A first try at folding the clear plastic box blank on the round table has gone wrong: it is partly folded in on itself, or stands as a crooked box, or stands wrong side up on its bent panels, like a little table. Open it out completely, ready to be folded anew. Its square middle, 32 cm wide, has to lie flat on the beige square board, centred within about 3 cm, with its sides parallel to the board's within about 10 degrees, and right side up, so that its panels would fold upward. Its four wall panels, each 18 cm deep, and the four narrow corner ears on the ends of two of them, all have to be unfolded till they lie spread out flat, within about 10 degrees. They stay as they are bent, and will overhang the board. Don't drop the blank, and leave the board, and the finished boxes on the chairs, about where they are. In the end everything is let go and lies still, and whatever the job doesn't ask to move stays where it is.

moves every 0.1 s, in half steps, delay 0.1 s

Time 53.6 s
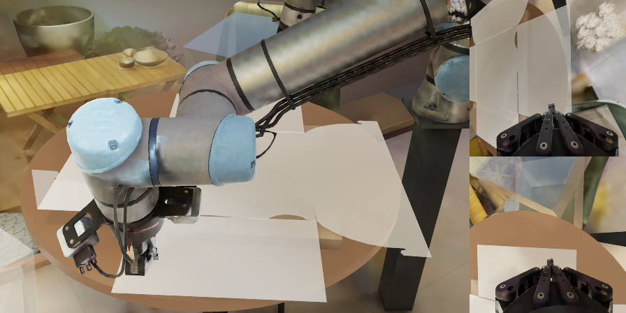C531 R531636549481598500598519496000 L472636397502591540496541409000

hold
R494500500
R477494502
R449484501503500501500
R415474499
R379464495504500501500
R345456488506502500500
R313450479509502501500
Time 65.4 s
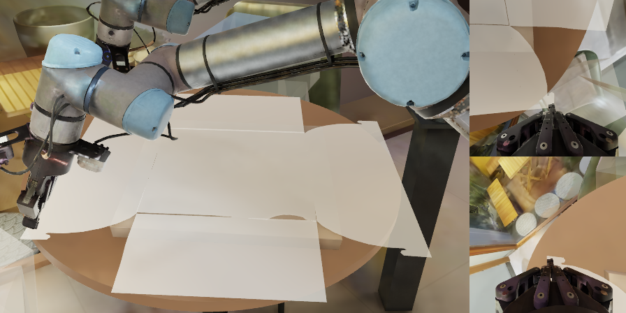C531 R424637533471595510596529496000 L418638418464593490496488401000

R498496501 L499492498
L499494498
hold
hold
hold
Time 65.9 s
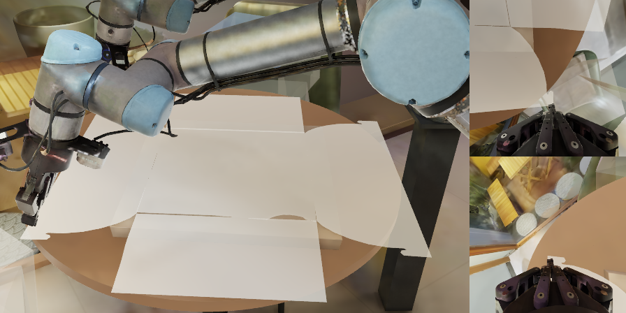C531 R423637533471595510596529496000 L418637418464593490497488401000

hold
hold
R504490499500500500540 L505492502500500500540
R507480495500500500540 L508480504500500500540
R511468494500500500540 L511468507500500500540
R514460491500500500540 L514462508500500500540
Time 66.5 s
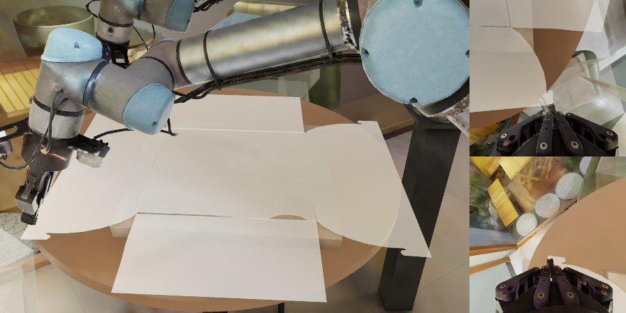C531 R424635533471595510595529496015 L418635418463593490497488401012

R515458488500500500540 L514458510500500500540
R516456486500500500540 L515456512500500500540
R516454486500500500540 L515456512500500500540
R515458488502500499540 L515460512500500500540
R513458489502500499534 L515460512500500500539
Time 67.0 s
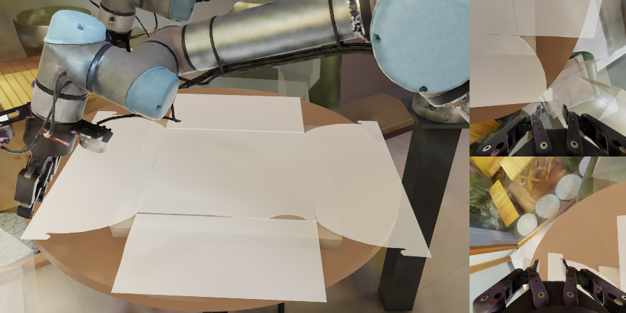C531 R426628532471595509595530496068 L420629419463592490497488401062

R513458489500500500519 L515460512500500500525
R513456489500500500508 L515458512500500500511
R512454487500500500507 L515456512499500498508
R514452486 L515456512
R514452486 L515456512
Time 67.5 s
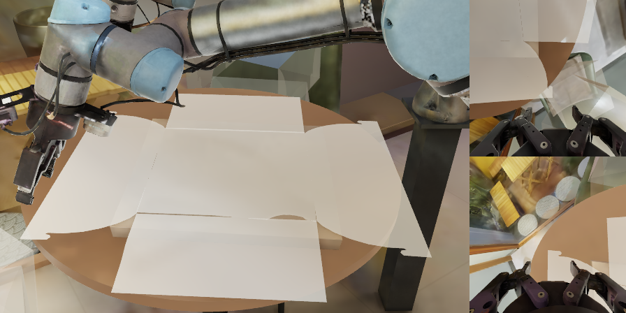C531 R428622530471595510596529496088 L422622420463593490497488401088

R514452486 L514452514
R512456487 L513456512
R509468490 L510468509
R506478494 L507478508
R504488494 L504488505
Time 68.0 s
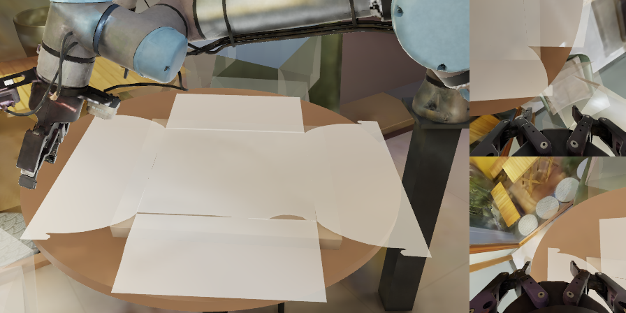C531 R429616529471595510596529496088 L424616421464593490497488401088

R502494495 L502494506
R501496496 L501498504
hold
hold
hold
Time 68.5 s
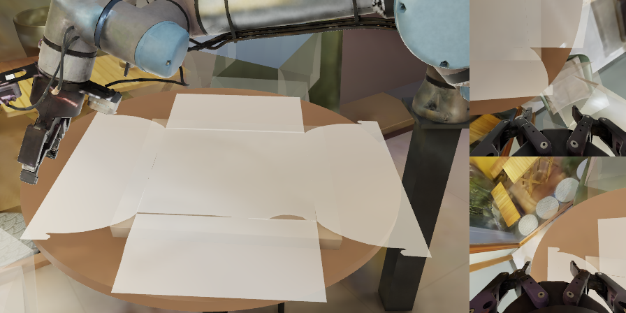C531 R430615528471595510596529496088 L425615422464593490497488401088

hold
hold
hold
hold
hold
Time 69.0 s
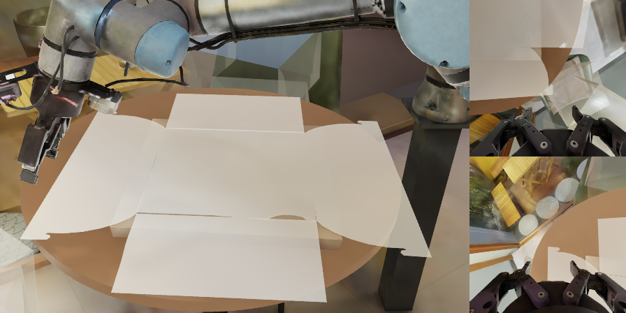C531 R429615528471595510596529496088 L424615422464593490497488401088

hold
hold
hold
hold
hold
